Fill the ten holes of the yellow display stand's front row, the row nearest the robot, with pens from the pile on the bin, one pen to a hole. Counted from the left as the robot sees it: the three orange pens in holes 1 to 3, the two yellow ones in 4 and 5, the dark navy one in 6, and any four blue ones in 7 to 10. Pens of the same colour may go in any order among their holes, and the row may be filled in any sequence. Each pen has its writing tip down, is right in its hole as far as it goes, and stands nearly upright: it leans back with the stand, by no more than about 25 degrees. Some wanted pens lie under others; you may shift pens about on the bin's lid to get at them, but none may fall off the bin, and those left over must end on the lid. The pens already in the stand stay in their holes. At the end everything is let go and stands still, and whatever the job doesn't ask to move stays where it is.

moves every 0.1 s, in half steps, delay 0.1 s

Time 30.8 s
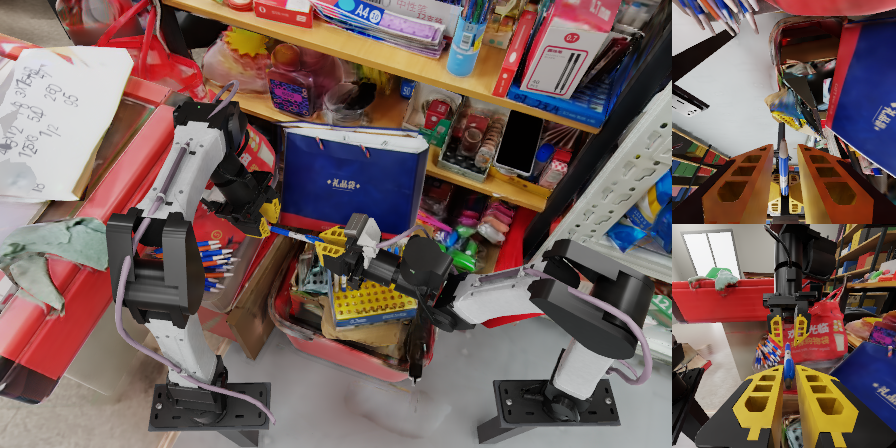C560 R493694356411502545545501589010 L471704365536591480545502589022

R502500500 L496492501
R506498499499500496491 L493486504502504500500
R529492483496498480491 L484486504515522501500
R552482468493494467491 L479486507527542502500
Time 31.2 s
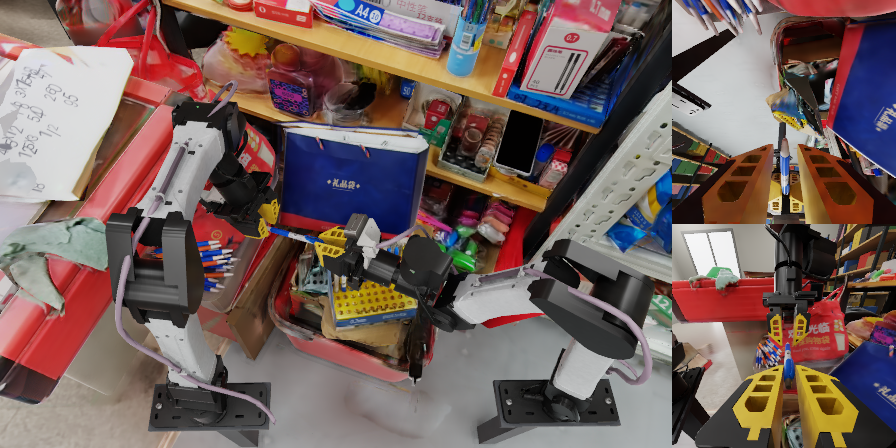C560 R494696356411506544544501590010 L470704364536591478546503589022

R586444456494486456491 L468496505546576506500
R610434451494478446491 L457506501562604511500
R608438453493468440491 L449512493569630517500
R593428457496460444491 L444510488569646523500
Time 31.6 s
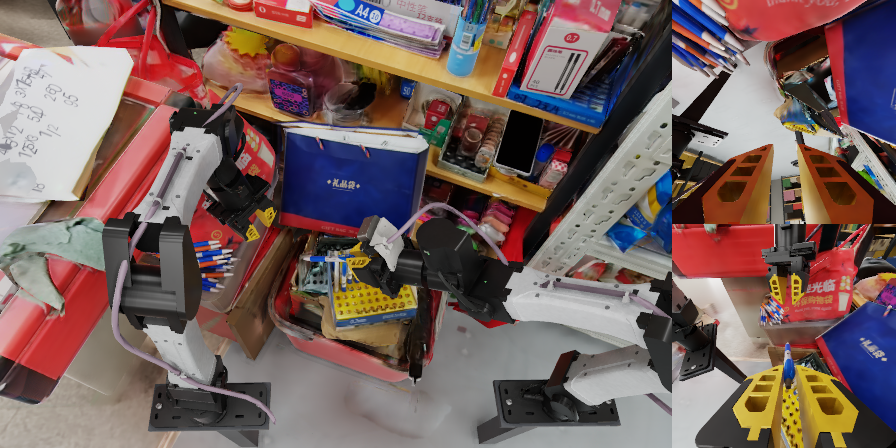C560 R509697349418546535539500592010 L466707365528595485574489566022

R581446467492452444491 L442512488563656533500
R577466479490446445491 L442516488558662540500
R567496505484440448491 L442516490550664548500
R561524525480436449491 L444514490543666554500
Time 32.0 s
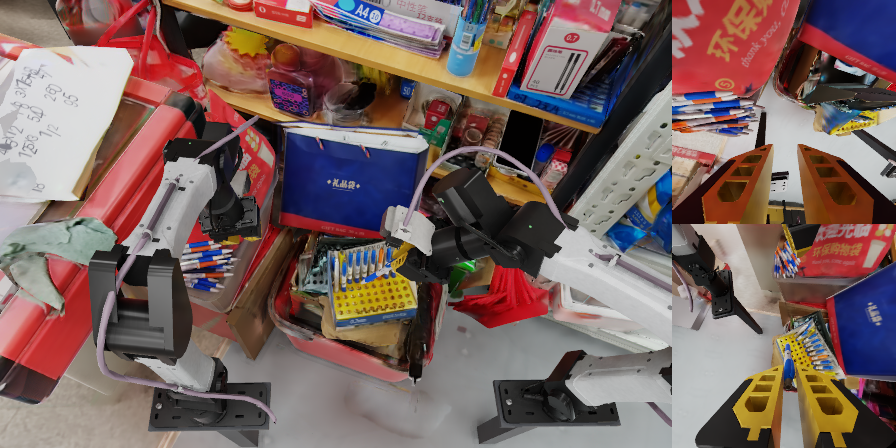C560 R526691344438578510520504598010 L457712364511599503599489496022

R555552537480436457491 L443514492532666562500
R553566537482438467491 L441514493526664568500
R541562528492450481491 L441516493518650570491
R533556517498462490491 L439516493513634567491
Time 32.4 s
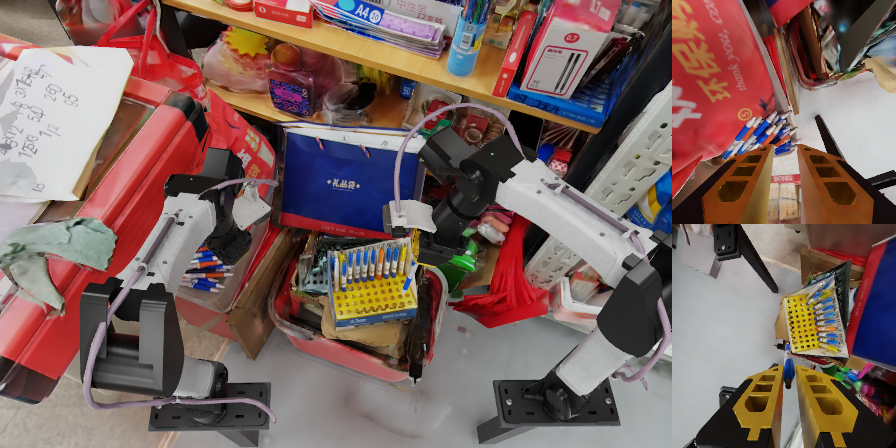C560 R536700350463591481497519598010 L449718363493598519566519427020

R524540507506476499491 L448512495506602554500
R520536500507486503491 L454508498503574540500
R518532490502494502491 L466500504502544526500
R519522483 L476494503504526516500
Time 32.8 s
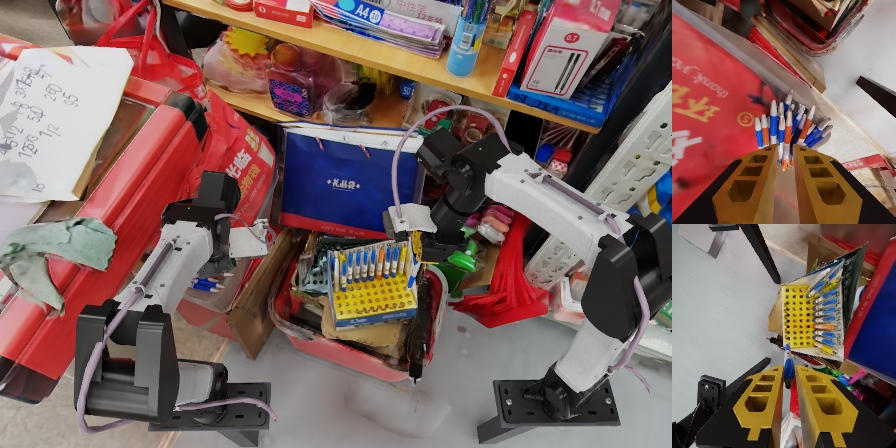C560 R537707353466592479486517598010 L442723361482594528517531406013

R517508484 L489488505506514509500
R515502486 L493486506507508505500
R515500486 L497484505507504503500
R513500487 L497484507509502502500
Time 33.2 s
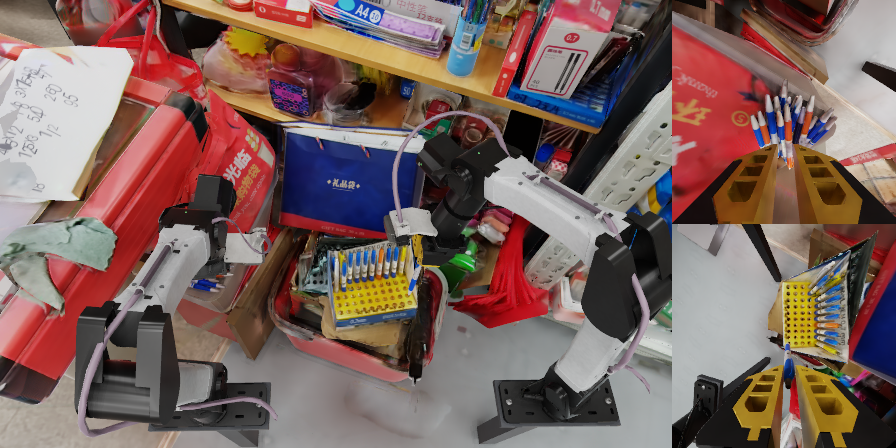C560 R538709353466592479485517597010 L440724361480594528508530405013

R513500485 L497484507508500500500
R510496488 L497484505508500500500
R506496492 L499486504
R505498497 L499492504
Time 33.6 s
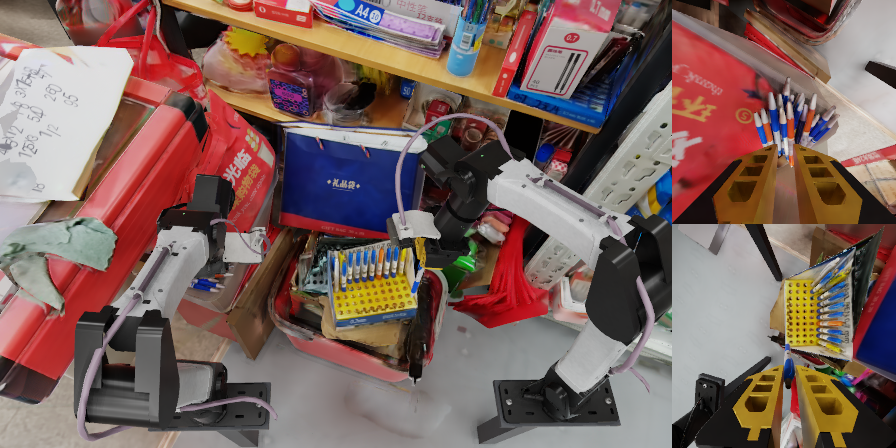C560 R539709352466592479485517597010 L440722361480593530508532406013

R503502497 L500496502
hold
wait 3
R496500499501498496491 L500504520502498498500
R493500497501498494491 L501510539505496495500
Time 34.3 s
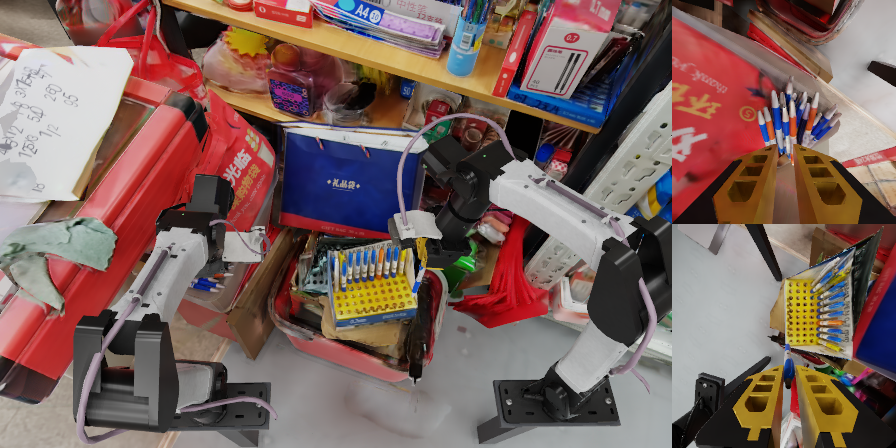C560 R539709352466592479485517597010 L440722362480593532508534406013

R488500501502498489491 L498522554505494493500
R479498499503498487491 L500528562502494491500
R477500505504498489491 L502522547503496493500
R480506511502502491491 L505516532501498494500
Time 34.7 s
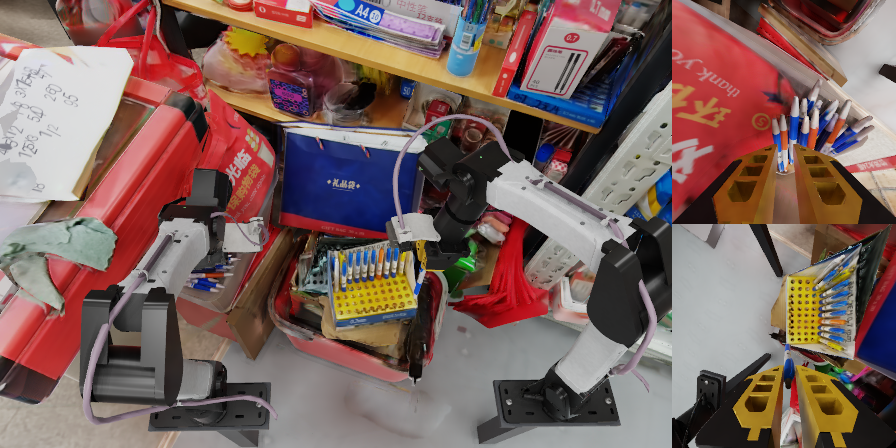C560 R539708351470593480484516597010 L438725369480592534511537408013

R485516516500502492491 L506508517501500494500
R486520518500502492491 L505506513499500494500
R482522518501500494491 L507502511
R482522518 L507502511
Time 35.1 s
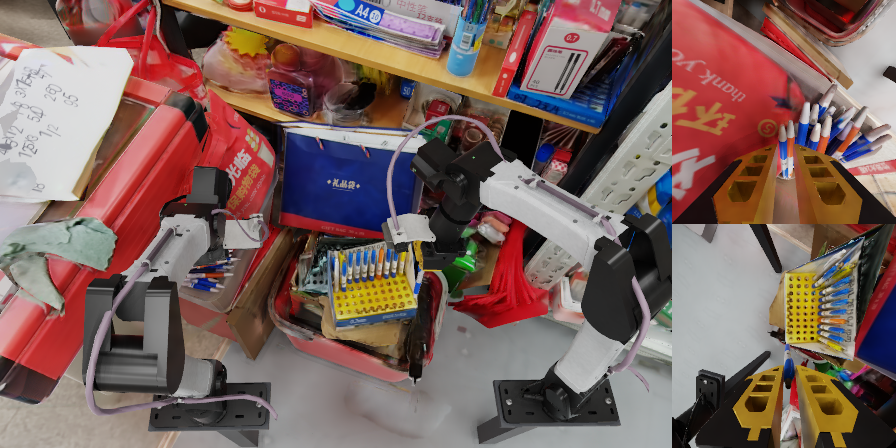C560 R539710351473594480485517597010 L438727371480592535512537408013

R480518519 L507502511
R480514519 L507502511
R481510515 L506500509
R483508514 L505498505
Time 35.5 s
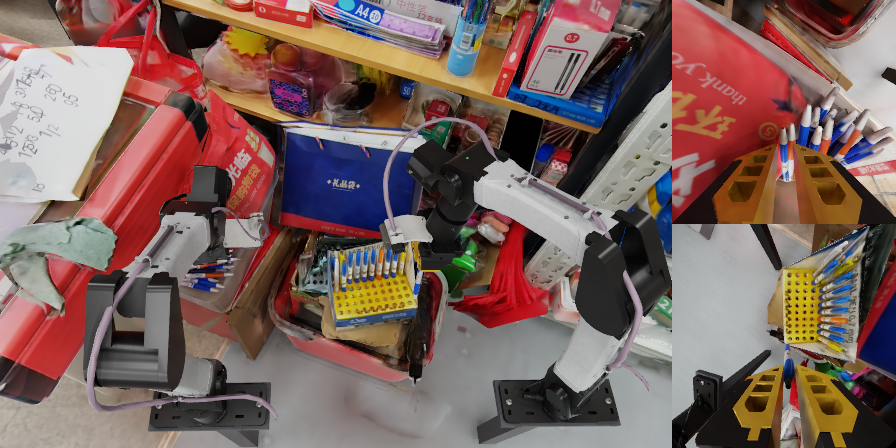C560 R538713352475594479485517597010 L438727372481592534512536408013

R483506514
R482506512
R482506512
R482504512
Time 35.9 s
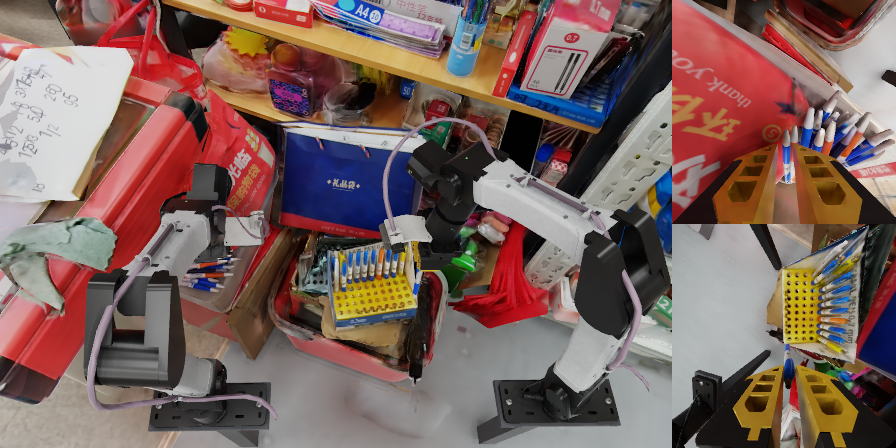C560 R538713353474594479485517597010 L439727372482592534512537408013

R488504509
R493500506
R497500503
hold
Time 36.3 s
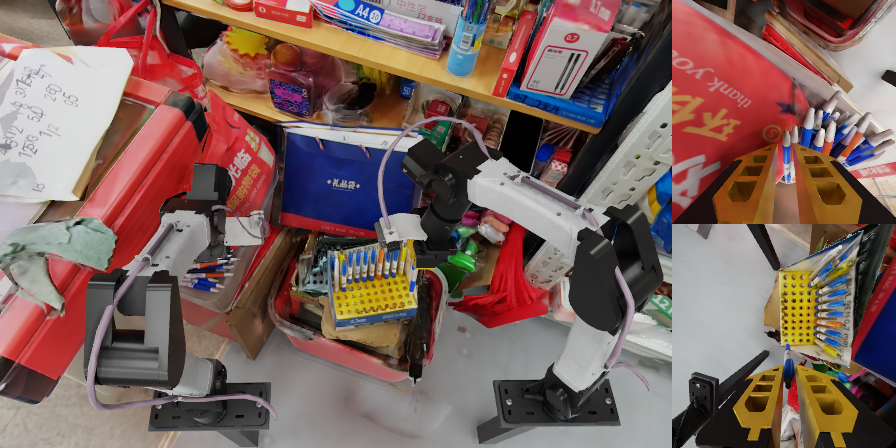C560 R536713354475595480485517597010 L439727372482592534512537408013

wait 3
R498500500 L503502503
R496500501 L505504505
L508506506502500500500
R498502500 L510506508
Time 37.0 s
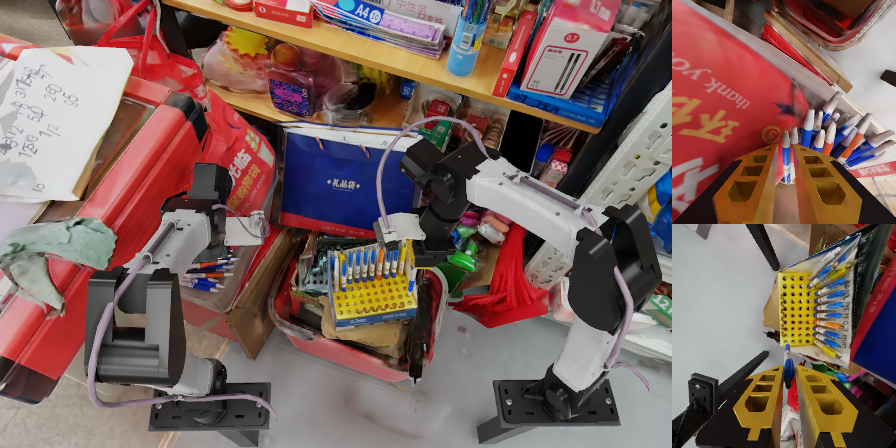C560 R536713354475595480485516597010 L439727372482593533512536407013

R500514500496500499491 L508508508
R502524498493500495491 L507510505
R501532496490500494491 L506512501498500500500
R503532495490500494491 L505516497
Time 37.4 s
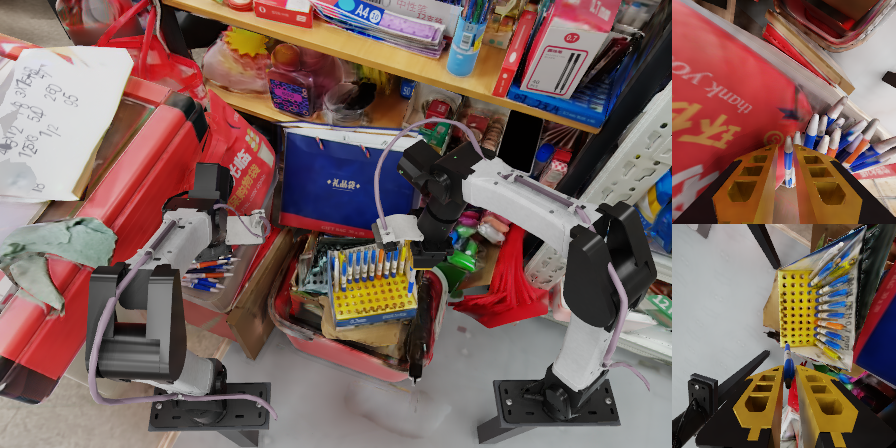C560 R536716354476595478485519597010 L439728373482592534513536408013

R503522497493500495491 L505514497496500501500
R503514495495500497491 L503510497
R502506498 L503510497
L503510497
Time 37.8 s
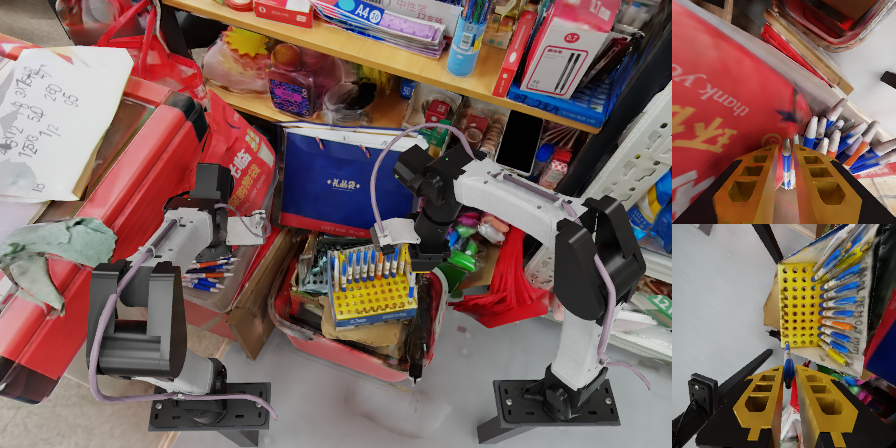C560 R536719354479594475486522596010 L439729373482593533513535407013

L503510497
L503510497
L503510497
L503508497
L503508497
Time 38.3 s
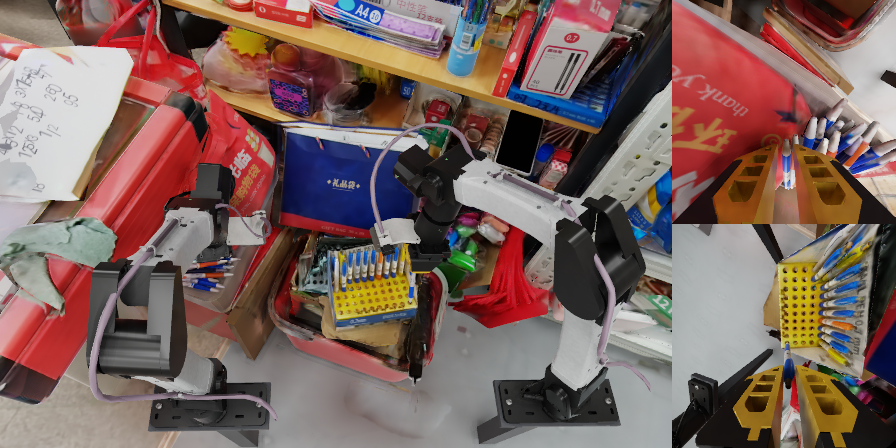C560 R536719354479594475486522596010 L439729373482593533513535407013

L503508497
L503508497
L503508497
L503508497
L503508497
L503508497
L503508497
R502504498498500500507 L503510497
R500508498 L502514498
R500516498496498499500 L502512498
R497524497494498499500 L503512497
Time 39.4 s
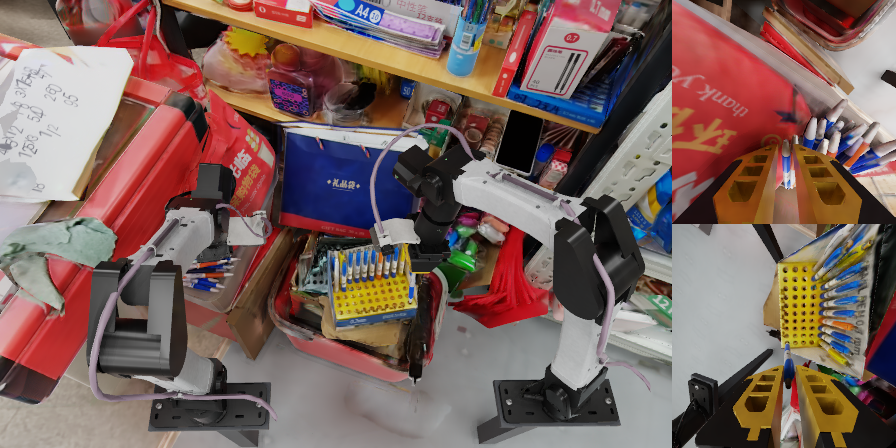C560 R536720354479594475486523596011 L439729373481593533513535407013

R495528497492498500500 L503512497498500498493
R495528497492498500500 L502512498498500498493
R495520497494496501500 L503508497
R495514497497496503500 L502500500502500498500
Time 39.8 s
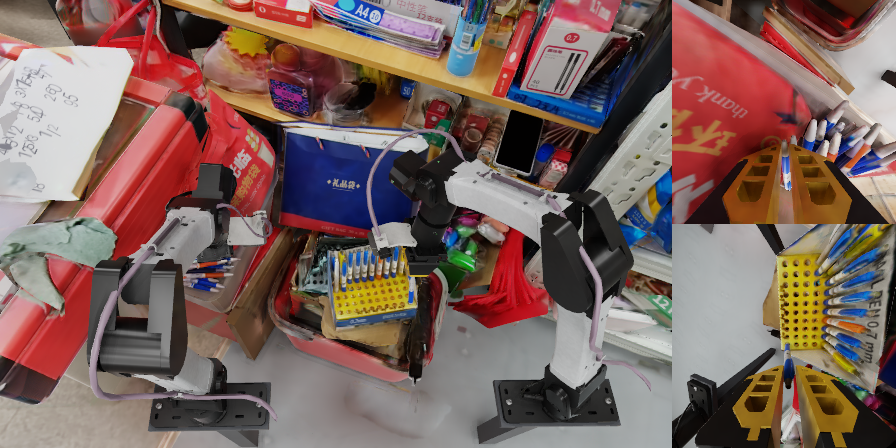C560 R536725354481594471486527595011 L439729373481593533513535407006

R496506499 L502490498
R496504499 L502482498503500497500
R497502497 L503472495503500497507
R497502497 L503464493
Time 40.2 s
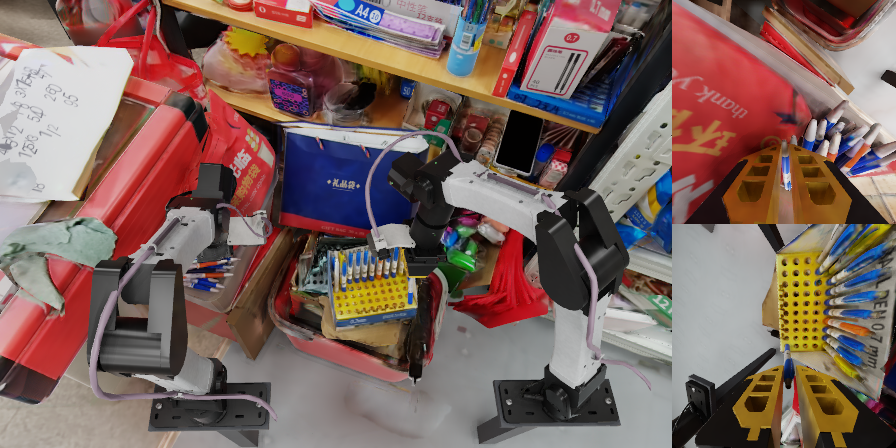C560 R535726354481594470486528595011 L439729373481593532513535407006

R497500497498498502514 L503462495505500497500
R497500497498498502514 L502460502510500498500
R497500497498498502508 L503464505512500497500
L502466508510500498500
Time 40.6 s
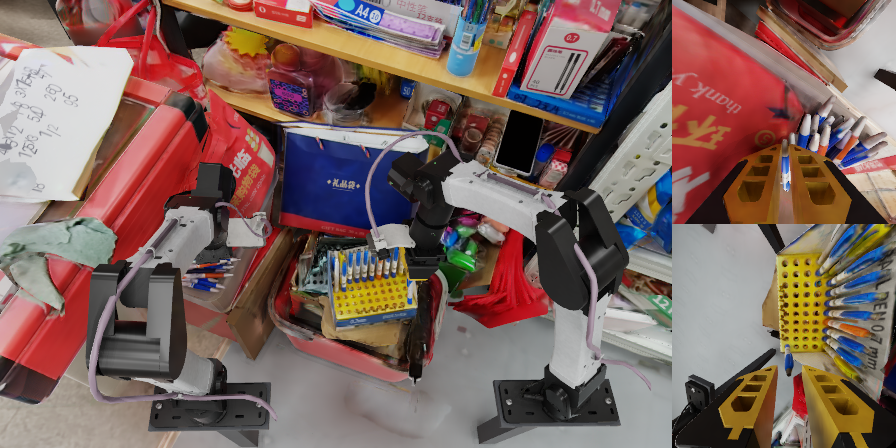C560 R535726354481593470485528595023 L439728371481593530513533406006

L502470508510500498500
L502470508510500498500
L502472508510500498500
L502472508510500498500
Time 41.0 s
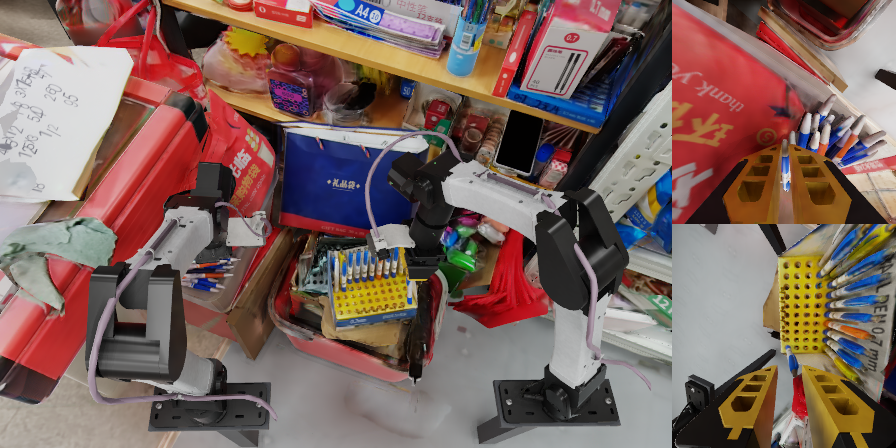C560 R535726354480593469484528595023 L439727371481593531513533407006

L501476506508500498500
L501484504
L500494500
hold
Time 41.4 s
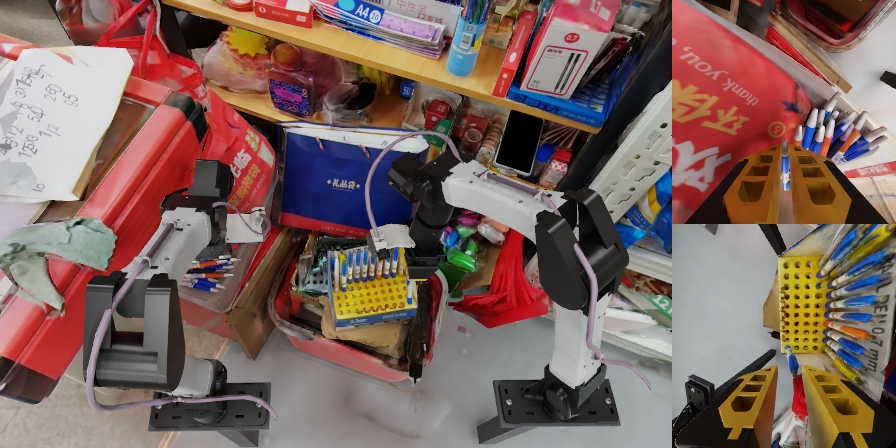C560 R535726354480593469484528595023 L440724372482592534513537408006

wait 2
R500492502502500502500
R498482502505500503500
R497466505510500508500 L504498499
R495450507515500511500 L510494498
R489442507520506518500 L522484499
R480440504524512523500 L533474501
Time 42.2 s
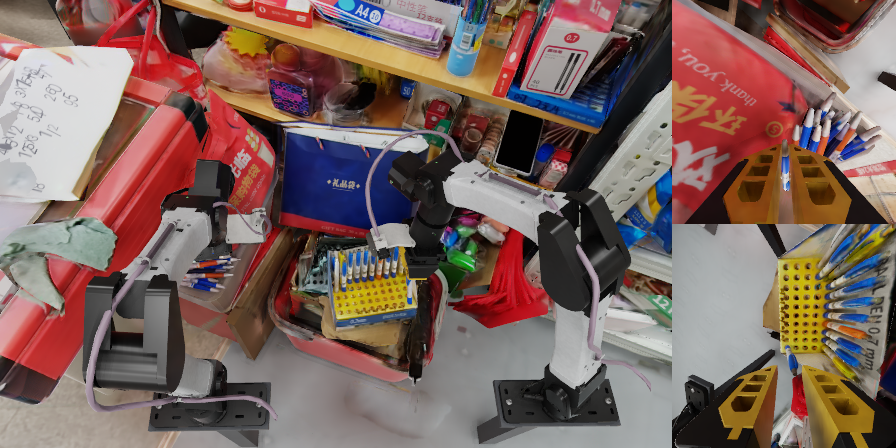C560 R534724354478593472484525595023 L441724371483593533513536407005

R467438497526526535500 L539468501503490495500
R455438490528536543500 L539466501502480491500
R447428483526546554500 L543462501501452475500
R444424480522550561500 L549462499498426462500
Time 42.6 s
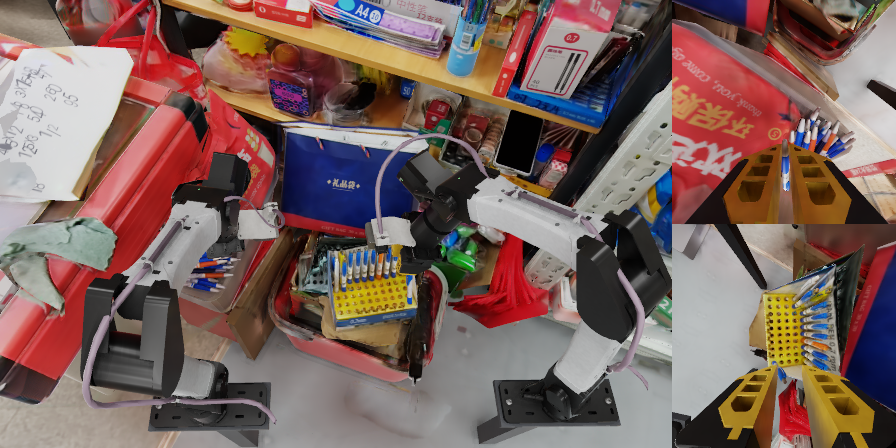C560 R527717356457590494490502600023 L448719370485594531518534408005

R446426477515552566500 L549470499491394449500
R450432476508552570500 L551484497482372438500
R452438478500548572500 L548492495474356438500
R457444483498546572500 L548492495468348440500
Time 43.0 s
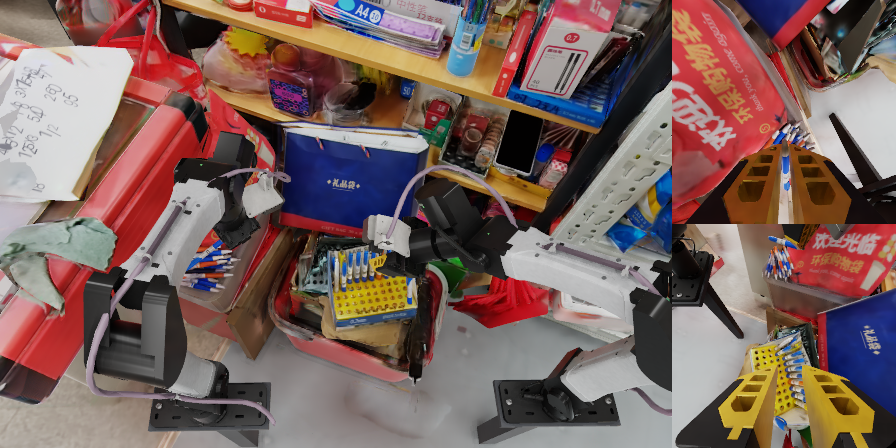C560 R515705355425562521514483598023 L454711369494598521566520427005

R460448488494542573500 L547490498461342445500
R462450494492540576500 L547492498454340451500
R469460501490534566500 L547492498446342459500
R475486508485528553500 L546490496439342465500
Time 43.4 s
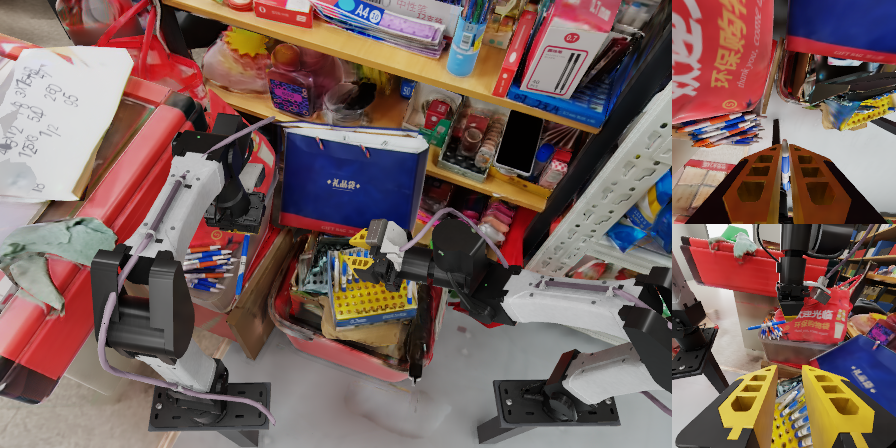C560 R505692351408518535533487593023 L461707367510599504599490493005

R491504514483524533500 L544490496434348472500
R500504516486520520500 L543490499430352479500
R508500517488516511500 L537496500437378485500
R507496515493512506500 L529500502444400490500
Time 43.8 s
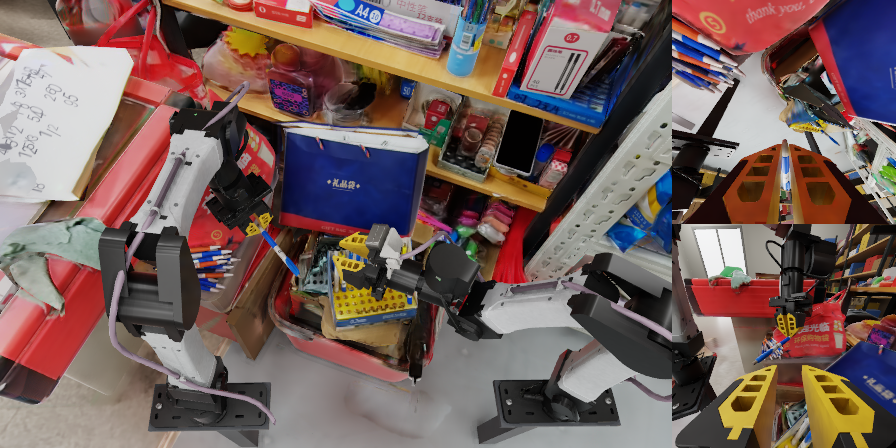C560 R501692350409502541541497591023 L467704365528595487575487565005

R507496513495510503500 L519504502460434495500
R507496511495508503500 L512508506473458498500
R507496511497508503500 L505512505484478500500
R507496511497508503500 L501516504487488499500
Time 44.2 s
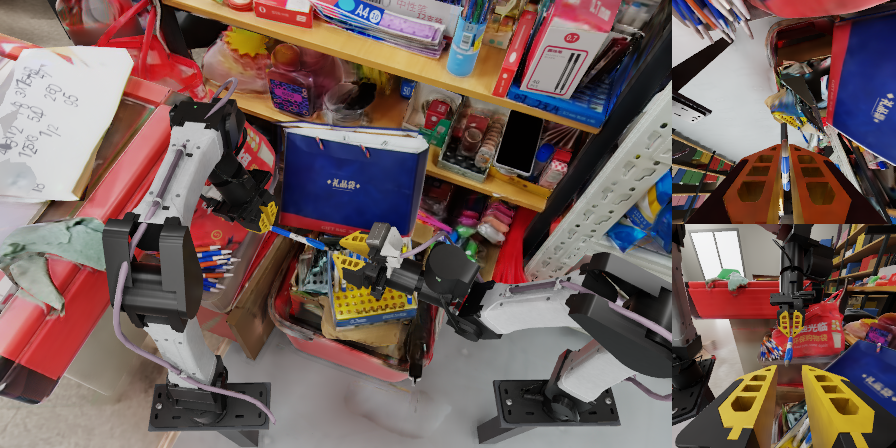C560 R502692351410502543543499590023 L470702365536592482549498587005

R506496509497506503500 L498516502490494500500
R505496505 L498518502492496500500
R503496503 L497514503494498501500
R502496502 L498508500
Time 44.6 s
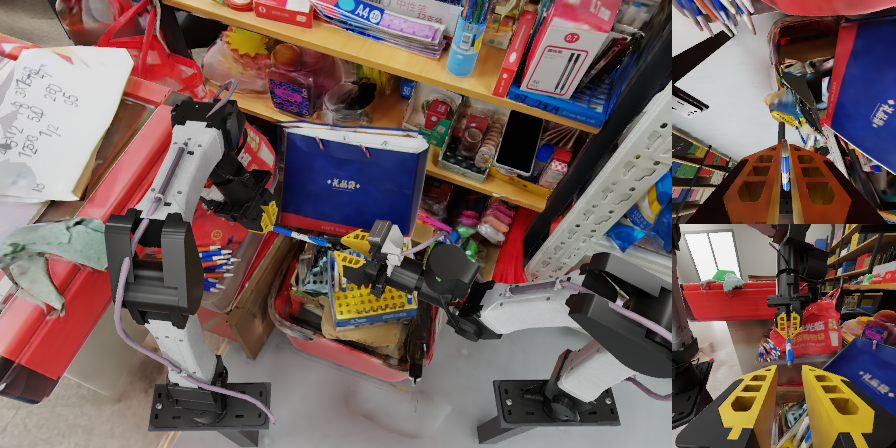C560 R502692352411502545545501589023 L470703365537591480546501589005

R502496500 L498506500
R502496500
R502496500
R502496500
R502496500
R500496500
R500494500
R500494500
R491498504
R483502508503500503500
R467510518
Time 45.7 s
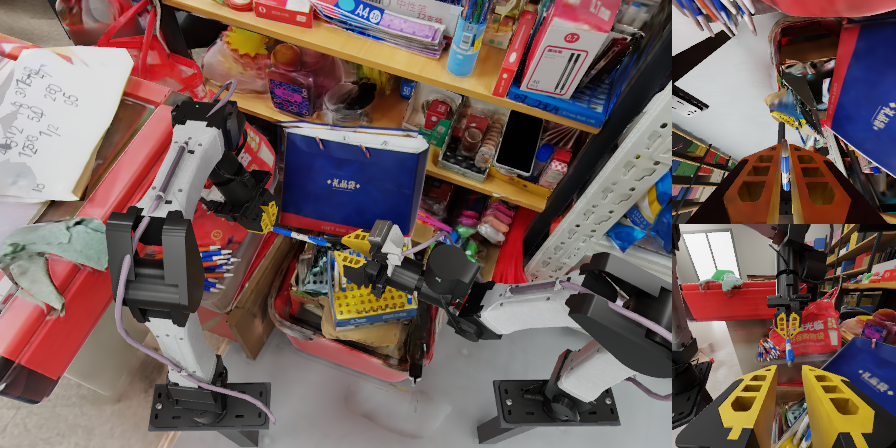C560 R502691352411501545545501589023 L470704365537591479546502589005

R452524525502500502500
R448522526502498502500
R454514523
R466506514
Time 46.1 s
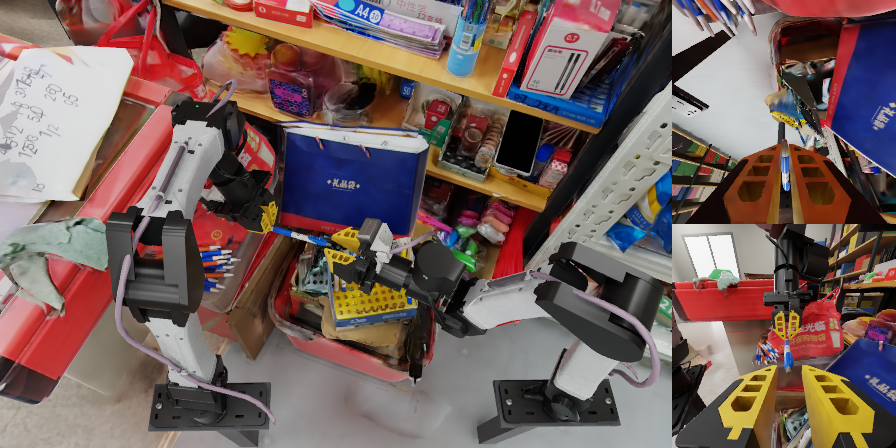C560 R498695355411500545545501589023 L470704365537591479546502589005

R477500507
R482498504
R482496502
R482496502
R482498502
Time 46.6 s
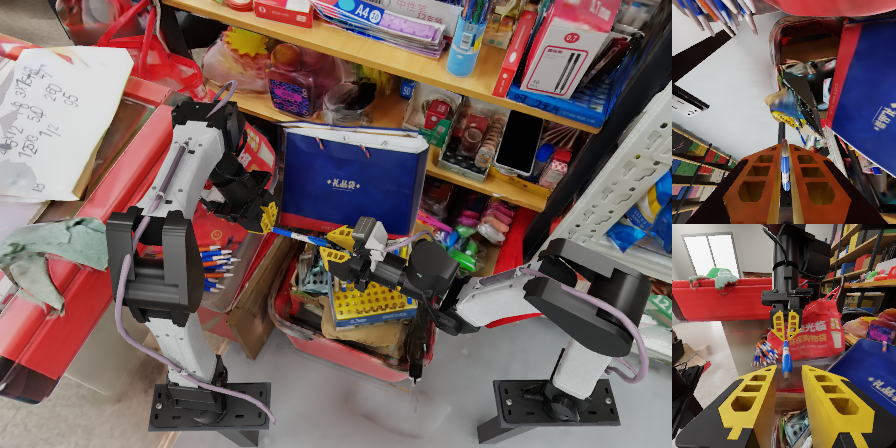C560 R496695356411500545545501589023 L470704365537591479546502589005

R488500501
R492502500
R496500499
hold
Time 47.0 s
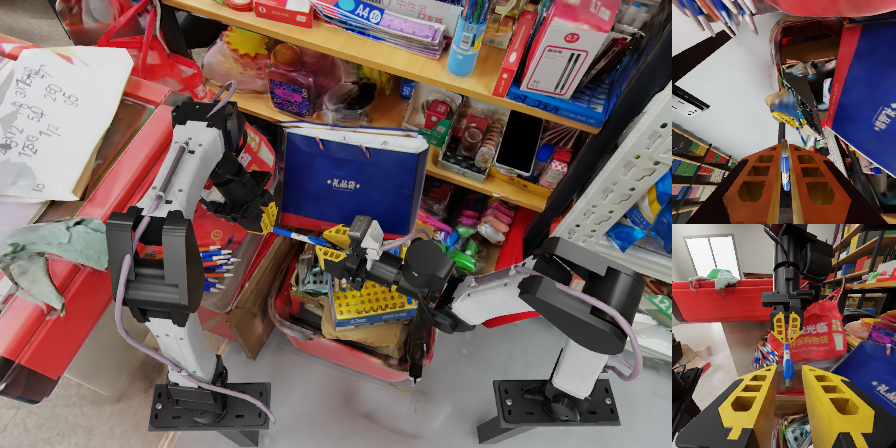C560 R494695357411499545545501589023 L470704365537591479546502589005

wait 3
R500504500
R500506498
R500504498
hold
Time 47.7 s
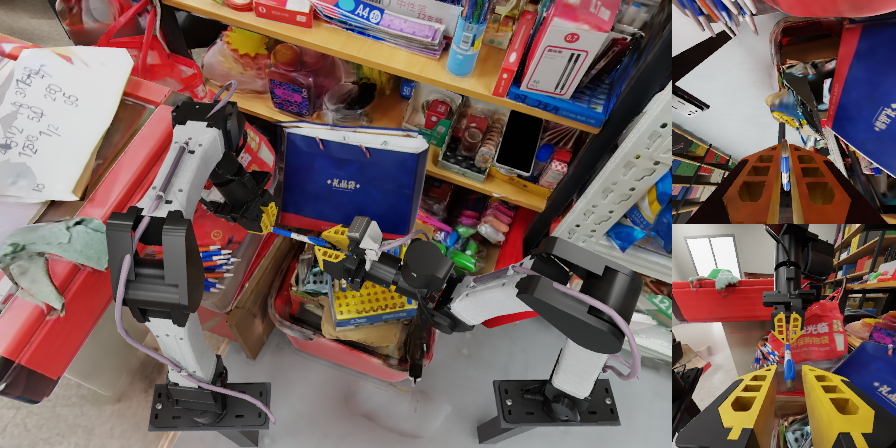C560 R494696356411499545545501589023 L470704365536591479546502589005

R500500500498500500477
R500500500498500500477
R502500500498500500491
R502500500500500500491
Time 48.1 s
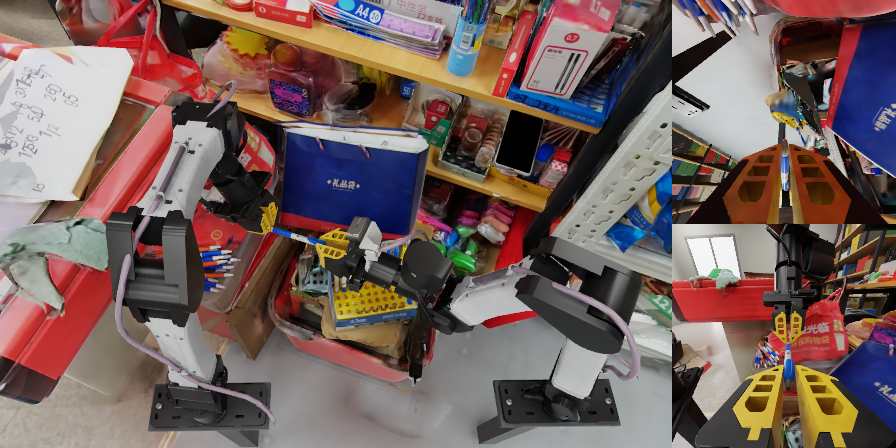C560 R494696356411499545545501589010 L470704365536591479546502589005

R500500500500500500491
L500498500500500498517
L500498500500500498517
L500500502500500498510
hold
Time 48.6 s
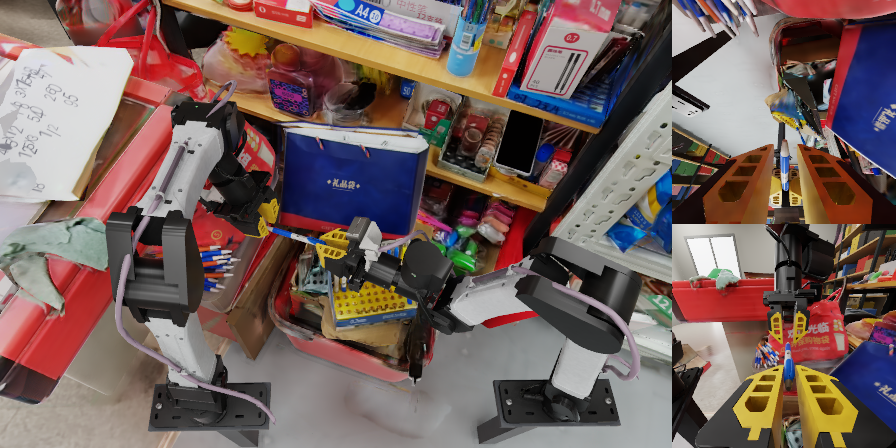C560 R494696356411499545545501589010 L470704365536591479545502589021

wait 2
L502496502
L502496500
R504500499500500498491 L498490502
R506500499499500496491 L495484503502502500500
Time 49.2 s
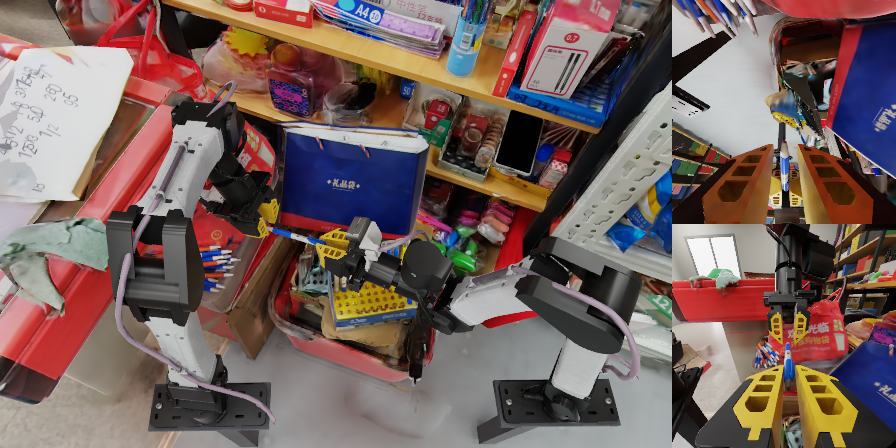C560 R494696356411499545545501589010 L470704365537591479546502589022

R527490484496496480491 L484484504513522501500
R550478468493494467491 L479486507525542501500
R582442455494486454491 L467502501540578505500
R601428449494478444491 L456512498551606507500
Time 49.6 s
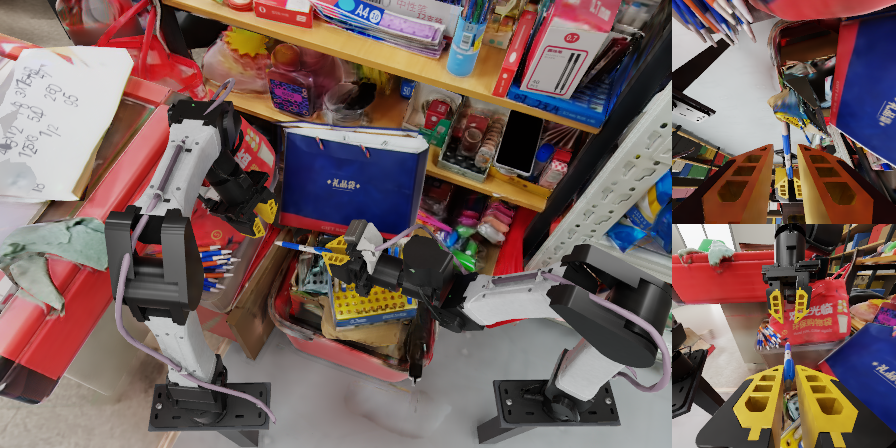C560 R498699353412521542543501590010 L468704365535591478556498583022

R601430455493468440491 L446522490556632512500
R584416463496460446491 L441524485558648514500
R570434474492452446491 L439522483555658518500
R564456482488448445491 L437522483550664522500
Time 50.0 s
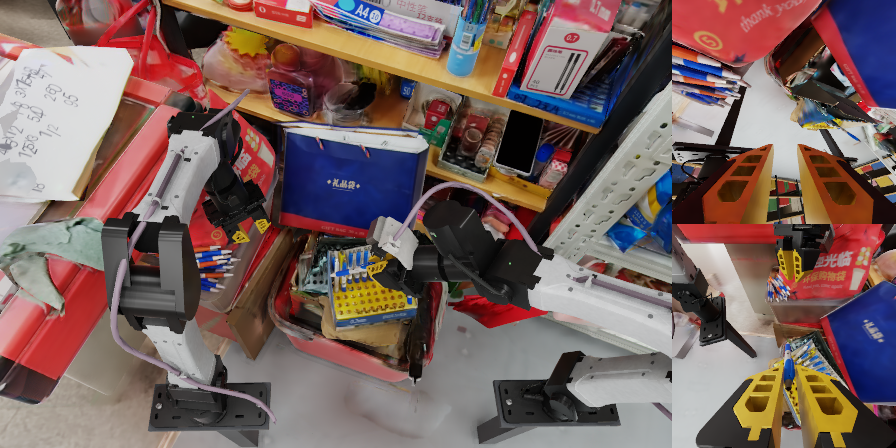C560 R517695344427564523530500595010 L462709364522596484593484534022

R553488509484442448491 L437522485541668526500
R549518526478438448491 L437522485533672529500
R545548537478440456491 L437522485526672533500
R542564540480442466491 L437522485518672535500
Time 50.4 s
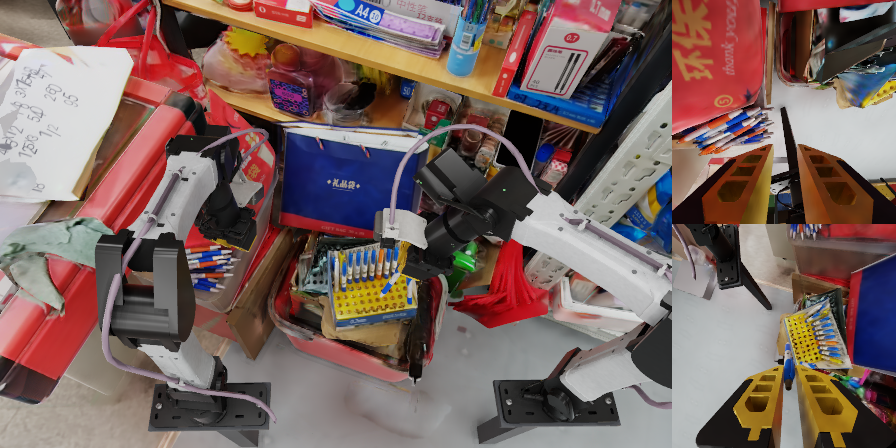C560 R528695344455589492507512599010 L453716362505600493589492455022

R532564532488454482491 L438522489510658537490
R526558525494464493491 L439522491506646536490
R520544514500478500491 L445518492503610530495
R516540507503488503491 L451512493501580524500
